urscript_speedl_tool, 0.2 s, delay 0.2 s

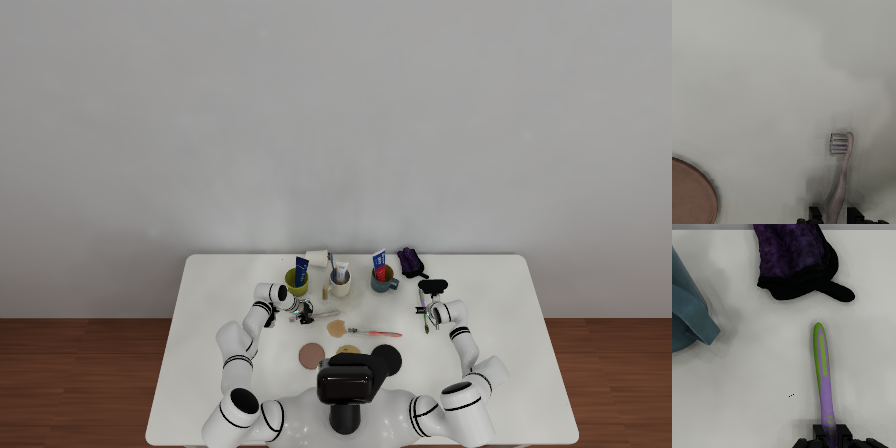R 347 1452 614, 0 92 40, 100 -1 1, 12. L -84 1452 589, 39 91 12, -15 -6 99, 27. Camera 1469, 1 82 57, 100 -1 0

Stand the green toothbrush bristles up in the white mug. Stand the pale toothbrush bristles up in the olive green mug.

speedl(in_tool([0.056, -0.022, -0.106, 0.03, 0.00, -0.03]), a=5) # right
rq_move(255) # right
speedl(in_tool([0.005, 0.002, 0.004, 0.01, 0.01, -0.02]), a=5) # left
rq_move(255) # left
